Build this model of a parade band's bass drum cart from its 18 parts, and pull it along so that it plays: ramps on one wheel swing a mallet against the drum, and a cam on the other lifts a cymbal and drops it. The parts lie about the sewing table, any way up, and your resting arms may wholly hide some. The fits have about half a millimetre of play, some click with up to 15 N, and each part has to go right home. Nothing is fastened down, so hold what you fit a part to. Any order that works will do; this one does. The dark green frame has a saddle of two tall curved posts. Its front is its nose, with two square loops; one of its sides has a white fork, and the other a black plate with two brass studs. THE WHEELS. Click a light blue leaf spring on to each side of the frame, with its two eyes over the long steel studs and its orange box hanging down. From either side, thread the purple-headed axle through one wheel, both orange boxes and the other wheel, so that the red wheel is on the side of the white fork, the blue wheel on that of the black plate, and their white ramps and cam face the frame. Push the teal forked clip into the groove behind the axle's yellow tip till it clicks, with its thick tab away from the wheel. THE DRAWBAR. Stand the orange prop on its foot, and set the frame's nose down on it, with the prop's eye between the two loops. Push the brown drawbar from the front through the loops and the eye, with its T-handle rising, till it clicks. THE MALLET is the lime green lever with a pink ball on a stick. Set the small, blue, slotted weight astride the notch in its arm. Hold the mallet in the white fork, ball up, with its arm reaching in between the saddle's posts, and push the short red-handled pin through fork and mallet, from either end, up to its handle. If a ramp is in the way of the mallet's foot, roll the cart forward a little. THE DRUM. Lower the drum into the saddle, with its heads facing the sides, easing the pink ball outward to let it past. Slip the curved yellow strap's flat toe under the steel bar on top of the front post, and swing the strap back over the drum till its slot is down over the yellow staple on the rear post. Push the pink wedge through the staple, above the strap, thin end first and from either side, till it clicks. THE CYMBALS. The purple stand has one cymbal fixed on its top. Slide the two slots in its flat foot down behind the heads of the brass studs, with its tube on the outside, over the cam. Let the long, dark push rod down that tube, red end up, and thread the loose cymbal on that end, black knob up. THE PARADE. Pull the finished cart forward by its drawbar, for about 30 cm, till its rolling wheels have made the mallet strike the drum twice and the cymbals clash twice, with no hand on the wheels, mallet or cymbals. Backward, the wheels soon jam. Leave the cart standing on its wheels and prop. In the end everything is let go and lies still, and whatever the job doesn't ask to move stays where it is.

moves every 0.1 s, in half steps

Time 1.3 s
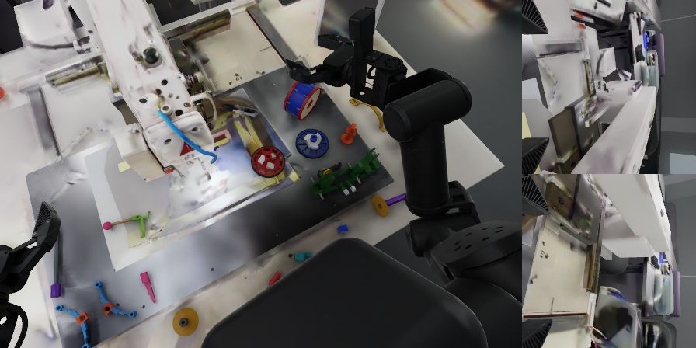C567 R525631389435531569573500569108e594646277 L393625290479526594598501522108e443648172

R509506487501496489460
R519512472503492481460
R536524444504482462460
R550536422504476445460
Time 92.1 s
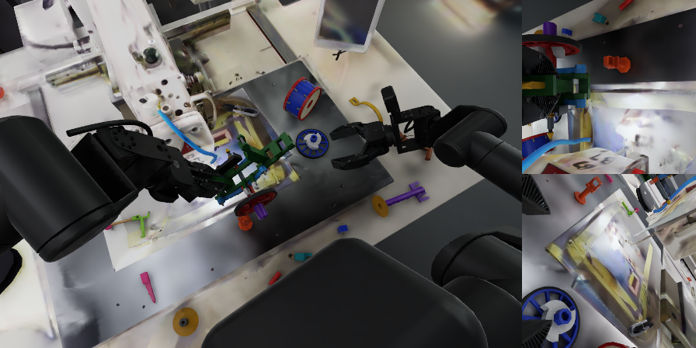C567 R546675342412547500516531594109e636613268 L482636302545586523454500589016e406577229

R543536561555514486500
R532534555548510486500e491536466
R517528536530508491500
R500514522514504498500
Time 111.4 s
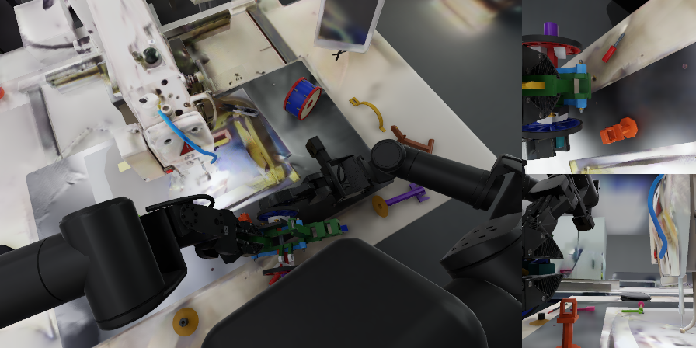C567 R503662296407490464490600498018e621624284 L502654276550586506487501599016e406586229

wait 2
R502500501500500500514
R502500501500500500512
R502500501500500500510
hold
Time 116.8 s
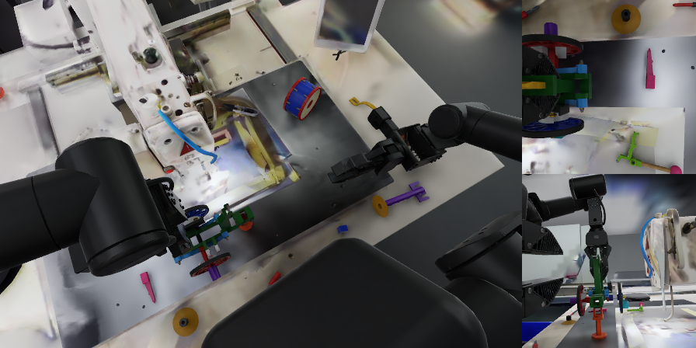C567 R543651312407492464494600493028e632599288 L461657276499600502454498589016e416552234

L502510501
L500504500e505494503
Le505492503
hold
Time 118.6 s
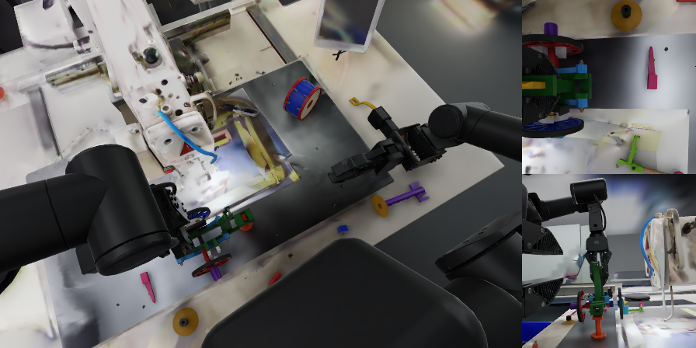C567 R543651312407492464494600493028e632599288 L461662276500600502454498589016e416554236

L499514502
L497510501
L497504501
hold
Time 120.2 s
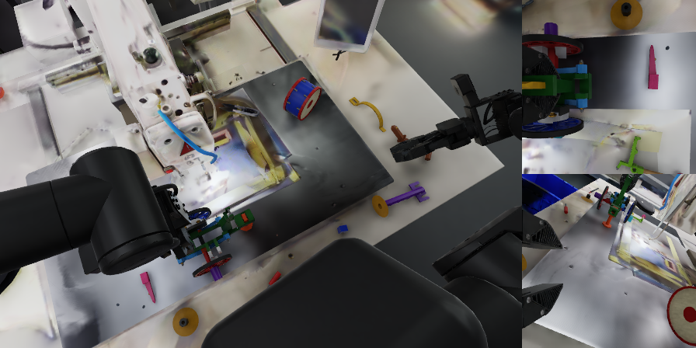C567 R589668334415549483527570566042e631567291 L461663276500600502454498589016e416555236

R619538553552502473500
R619538553554502474500
R618538550554502474500
R613540547551500475500
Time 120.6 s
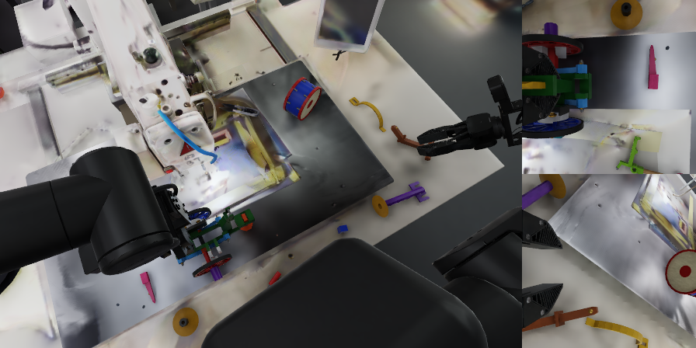C567 R612675346425566507537533587042e633571289 L461663276500600502454498589016e416555236

R608540547549500476500
R573542538536502483500
R544542528525500486500
R511530517513500493500
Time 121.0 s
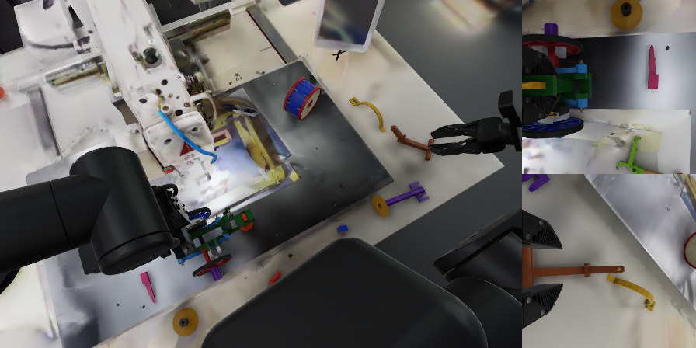C567 R628684354435571527540501592042e636584286 L461663276500600502454498589016e416555236

R495518513
R494508508
R497502505
R500498504
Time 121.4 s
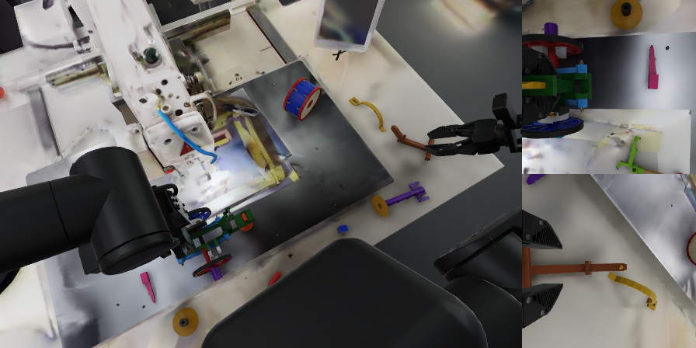C567 R627686355435571528540501592042e636586285 L461663276500600503454498589016e416555236

R501498503
R501498503
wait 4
R496504503500500500489
R491508504502500501489
R481516506501500503491
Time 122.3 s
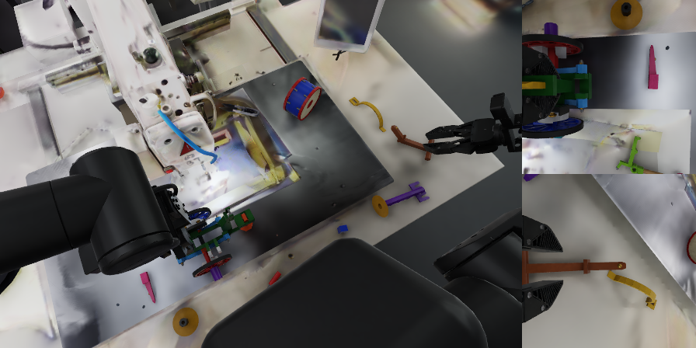C567 R626686356435571528540500592034e636587285 L461663276500600503454498589016e416555236

R474524507501498503500
R472522510
R474520511
R478518509
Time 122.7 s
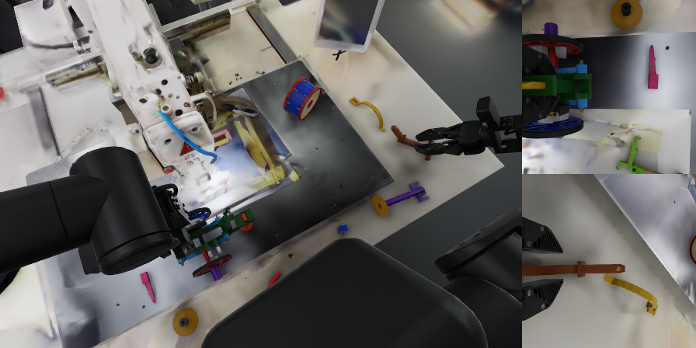C567 R622691357435571528539500592031e636590285 L461663276500600503454498589016e416555236

R480520508
R486514506
R488508505
R494504503
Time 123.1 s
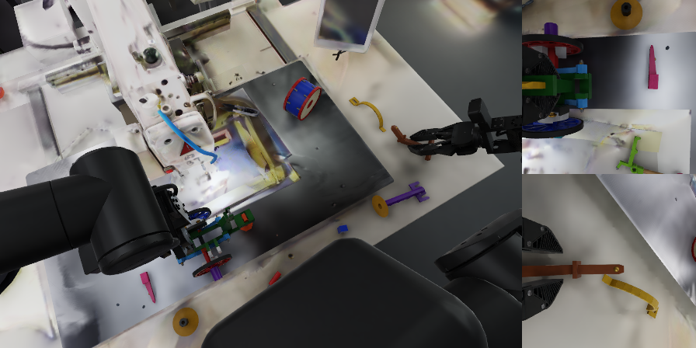C567 R619694358435570528539500592031e635593285 L461663276500600503454498589016e416555236

R496502500
R498502499499500502469
R498502499499500502469
R498502499500500500479
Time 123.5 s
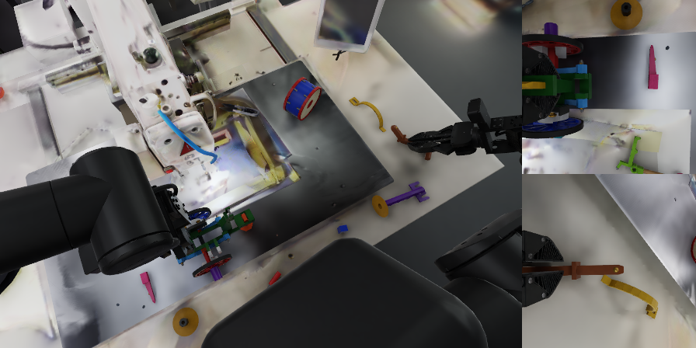C567 R618694358434570528539500592012e635593285 L461663276500600503454498589016e416555236

R498500499500500500489
R498500499500500500489
R500500500500500500489
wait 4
R501488498
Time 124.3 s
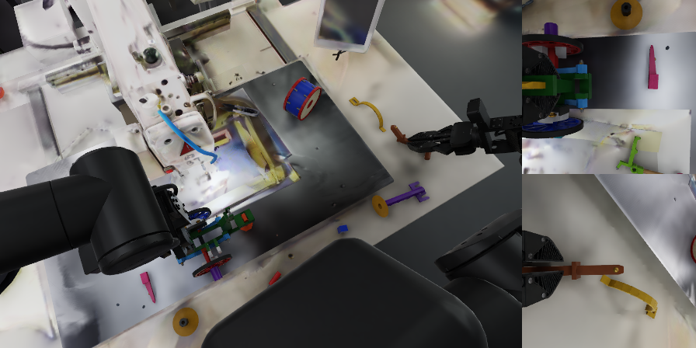C567 R618694358434570528539500592012e635592285 L461663276500600503454498589016e416555236

R501476498
R484460496500496496490
R464452490500492491490
R426454477501482485490
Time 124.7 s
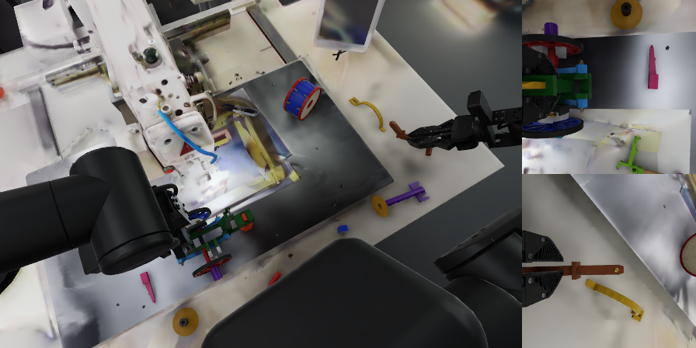C567 R613686357437573526535497593012e635579287 L461663276500600503454498589016e416555236

R397464464500474478490
R374466452500470478490
R370466446501468476490
R370470434500468473490
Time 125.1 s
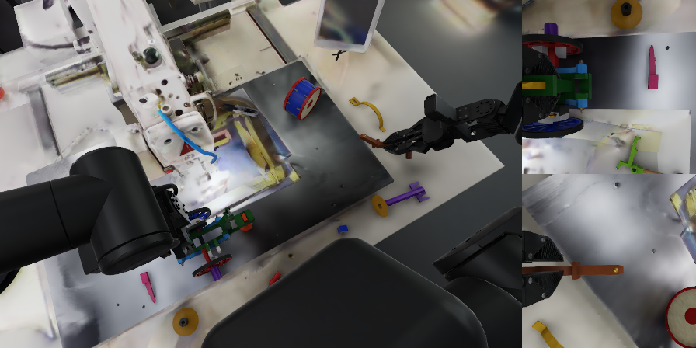C567 R590681348447584515515492599012e628558291 L461663276500600503454498589016e416555236

R370470433502468474490
R368470429502468474490
R370472430500468473490
R370470430500466473490e444454516
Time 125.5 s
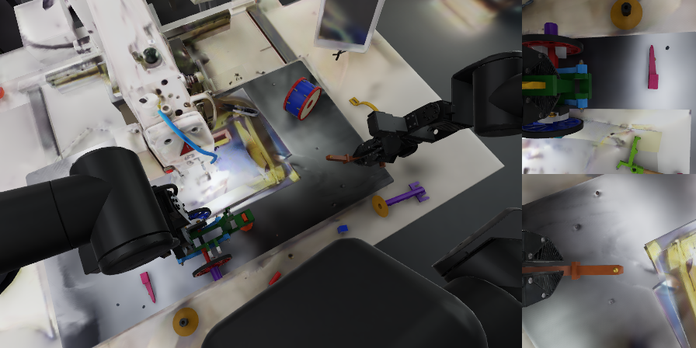C567 R566676334464593506492491599012e615542294 L461663276500600503454498589016e416555236

R368472429502464474490e441468523
R365470430501466476490
R369472427502466474490
R374476426502464474490
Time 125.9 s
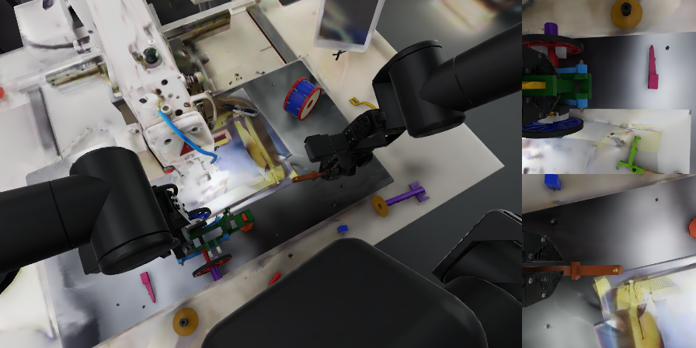C567 R541670321482598501470493595012e596535301 L461663276500600503454498589016e416555236

R379480421501464476490e351476531
R396494435501474480490e369494522
R411506445499480488490
R442512468501488494490
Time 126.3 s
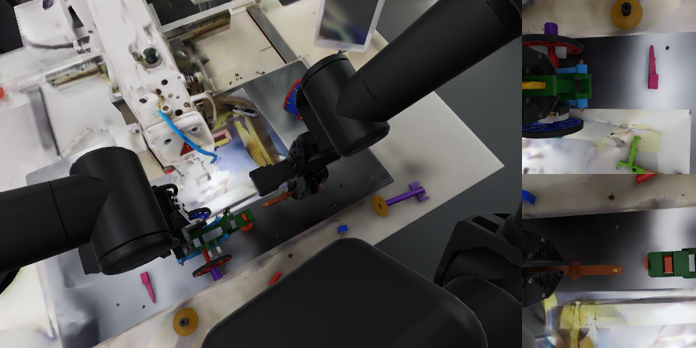C567 R522669309494600499455498589012e572533305 L461663276500600503454498589016e416555236

R466514482
R488508494
R495504497
hold
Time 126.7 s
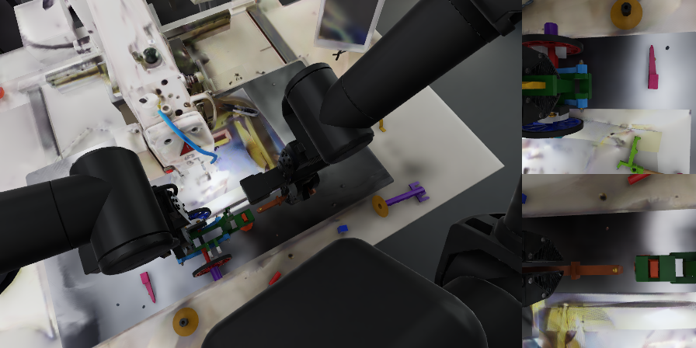C567 R519670307494600500454498589012e567533305 L461663276500600503454498589016e416555236

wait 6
R499502497498500504490
R496506495499498506490
R497506494
R497502492
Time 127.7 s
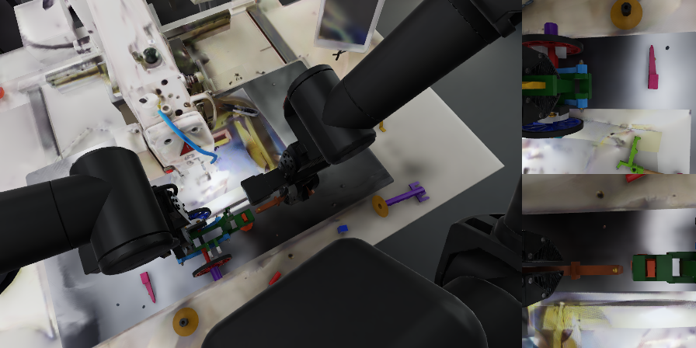C567 R519671307492600500453496588012e568534306 L461663276500600503454498589016e416555236

R493500492
R487500491
R487500491
R486500493
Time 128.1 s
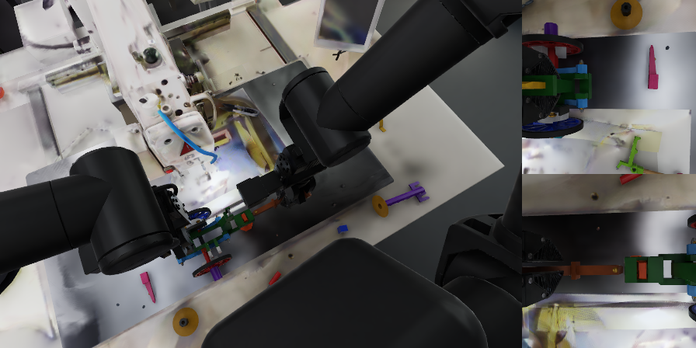C567 R517671305492600499453497588012e566534306 L461663276500600503454498589016e416555236

R488500494
R488500494
R484500492
R480498490
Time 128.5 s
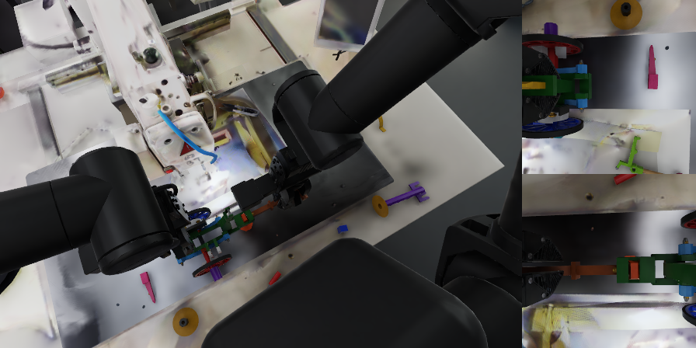C567 R514671304493600500454497589012e563535306 L461663276499600502454498589016e416555236

R470498484
R463498481e483514507 L504500502
R465498482e494518512 L506500501
R474498484 L506500501
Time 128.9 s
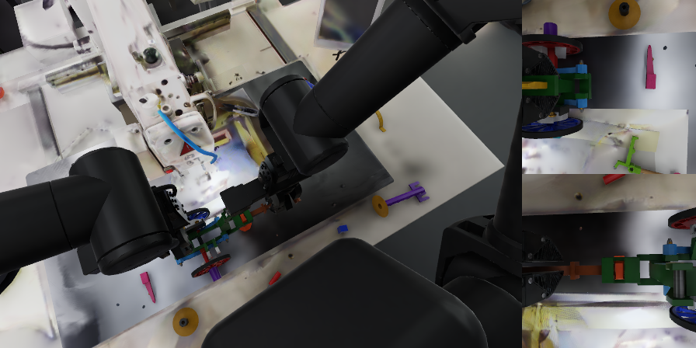C567 R509671302493600500453497588012e560536306 L461663276499600502453497588016e416555236

R476498485 L506500501
R478498486 L504498500
R486498493
R484498492e503514511
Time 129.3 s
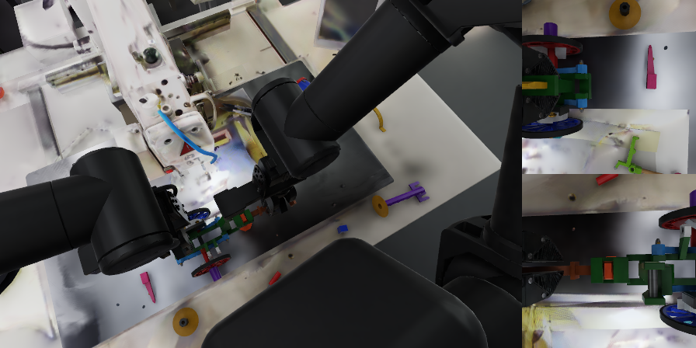C567 R507671301493600500453497588012e558537306 L461663276499600502454497589016e416555236

R480498490e502518513
R481500488
R484498492
R486498493
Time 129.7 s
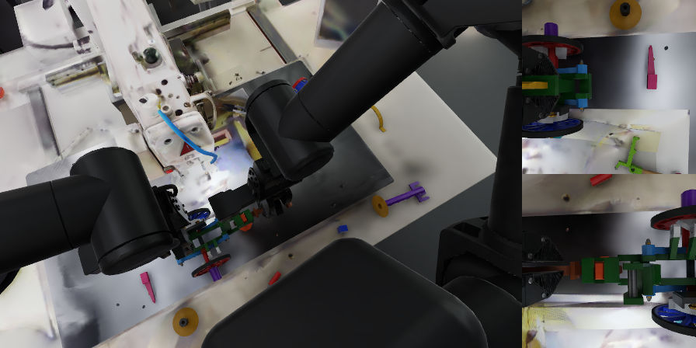C567 R505671299492600500453497588012e558539308 L461663276499600502454497589016e416555236

R488498494
R493498496e503508506
R495498497e505508507
R495500497
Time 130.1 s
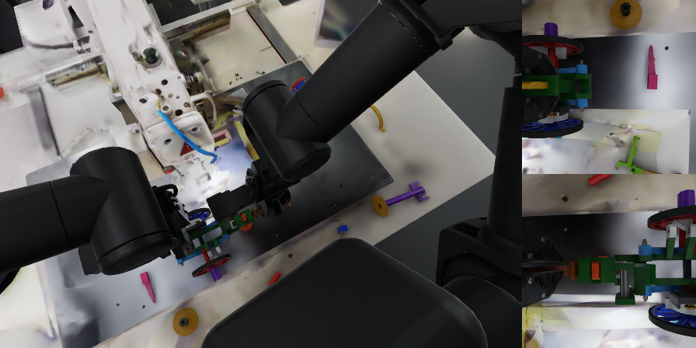C567 R504671299493600500453497588012e557540308 L461663276499600502454497588016e416555236

R495500497
R495500497
R496500498
R496500498
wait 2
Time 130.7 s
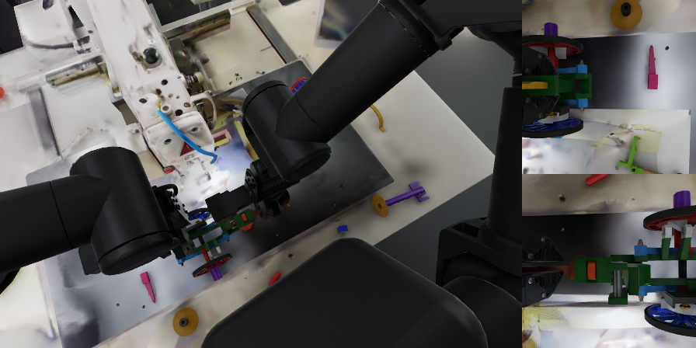C567 R503671298492600499453497588012e557540308 L461663276499600503454497589016e416555236

hold
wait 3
R502500501500502500514 L498500499500500500514
R502500501500502500510 L498500499500500500514
R502500501500500500508 L498502499499500502512
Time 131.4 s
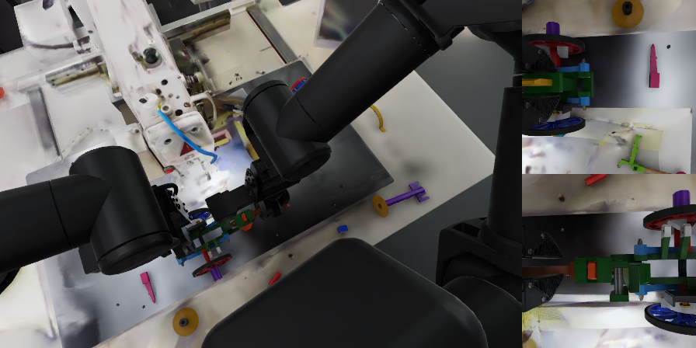C567 R503671298491600499454497588020e558540309 L462663277500600503454497589025e416555236

L497504496497500501506
L497504496
L497504496
L497502496
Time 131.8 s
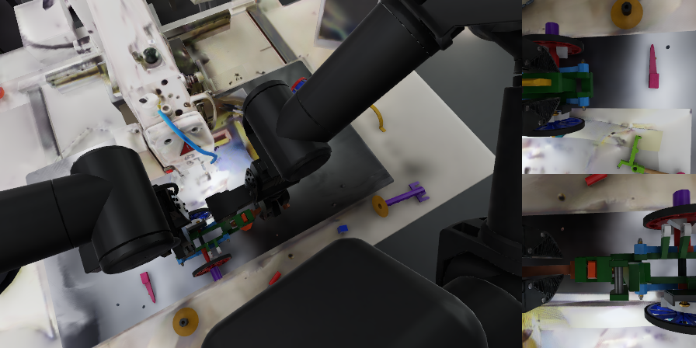C567 R503671299491600500453496588021e558540308 L461663277499600502454498589029e416555236

hold
R503488499 L498490499
R503478499 L500478500
R503454504 L502452501
